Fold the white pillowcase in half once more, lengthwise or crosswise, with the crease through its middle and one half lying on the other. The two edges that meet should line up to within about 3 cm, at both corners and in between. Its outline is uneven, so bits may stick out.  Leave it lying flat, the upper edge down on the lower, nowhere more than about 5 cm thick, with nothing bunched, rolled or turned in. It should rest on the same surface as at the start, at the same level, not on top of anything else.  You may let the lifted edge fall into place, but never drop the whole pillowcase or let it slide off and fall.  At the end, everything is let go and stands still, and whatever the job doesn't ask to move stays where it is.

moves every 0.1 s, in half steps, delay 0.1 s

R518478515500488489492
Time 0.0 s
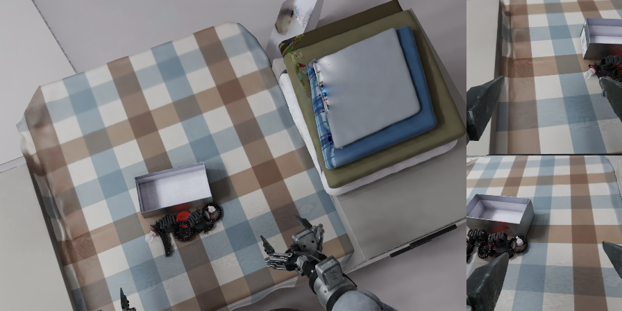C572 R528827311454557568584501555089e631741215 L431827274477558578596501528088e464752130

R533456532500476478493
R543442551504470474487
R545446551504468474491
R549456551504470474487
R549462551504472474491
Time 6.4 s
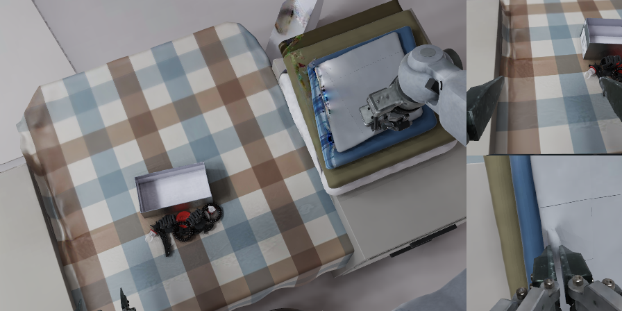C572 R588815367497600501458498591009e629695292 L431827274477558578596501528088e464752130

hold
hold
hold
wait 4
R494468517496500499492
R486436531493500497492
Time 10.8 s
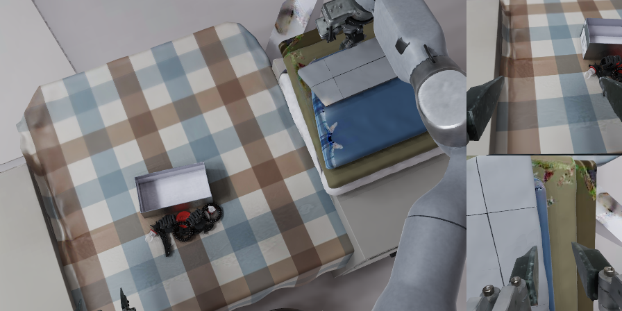C572 R567807418493599513458486590035e589698322 L431827274477558578596501528088e464752130

R509408469516498508500
R504442474511500506500
R493478489
R495500496
hold
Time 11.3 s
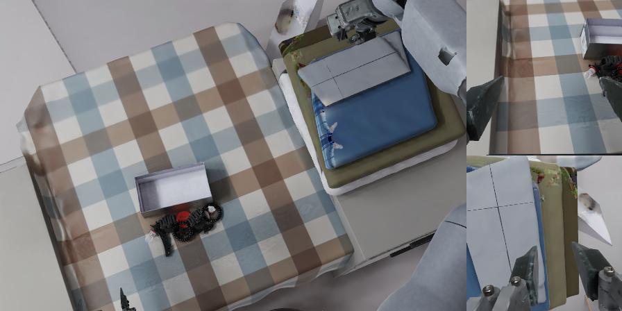C572 R568794414489597521459476588035e604688314 L431827274477558578596501528088e464752130

hold
hold
hold
hold
hold
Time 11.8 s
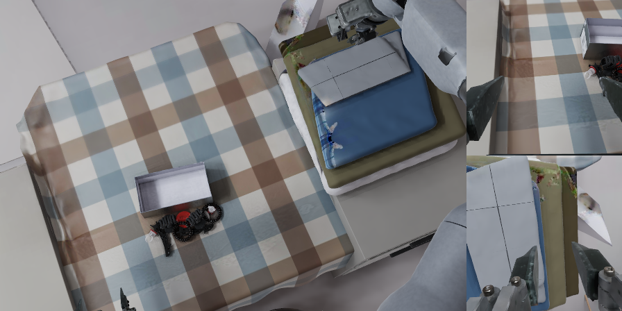C572 R568794414489597521459476588035e604688314 L431827274477558578596501528088e464752130

hold
hold
hold
hold
hold
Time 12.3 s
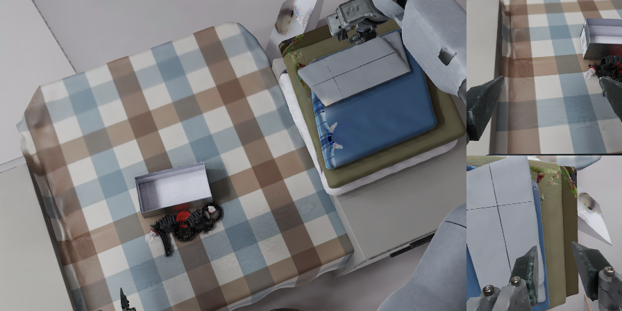C572 R568794414489597522459476588035e604688314 L431827274477558578596501528088e464752130

hold
hold
hold
hold
hold
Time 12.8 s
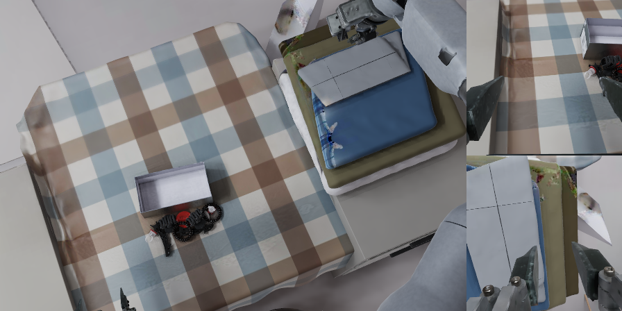C572 R568794414489597522459476588035e604688314 L431827274477558578596501528088e464752130

done
